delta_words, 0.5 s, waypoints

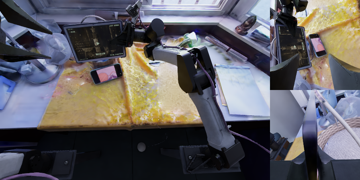R -96 364 432, -98 -19 -9, -17 46 87, 10. L -211 196 221, 83 51 22, -4 44 -90, 59. Camera 549, 2 89 45, 100 -2 0

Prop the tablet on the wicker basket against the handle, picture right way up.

R right 1 down 11 away 1 tipnear 1 tipright 1 close 10 L right 0 open 1
